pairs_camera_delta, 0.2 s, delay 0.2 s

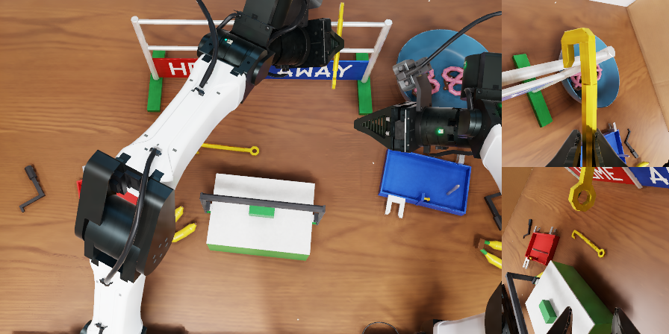R 184 -69 784, -80 -9 59, 60 -20 78, 24. L 137 -199 786, 77 -17 61, 63 12 -76, 7. Camera 901, -1 -33 -94

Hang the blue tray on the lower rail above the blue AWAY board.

R: position x=+52 y=+9 z=+21 rotation rx=+9.9 ry=+7.8 rz=-7.2 grip=+1 | L: position x=+4 y=-11 z=+16 rotation rx=-0.3 ry=-4.7 rz=-4.3 grip=-7
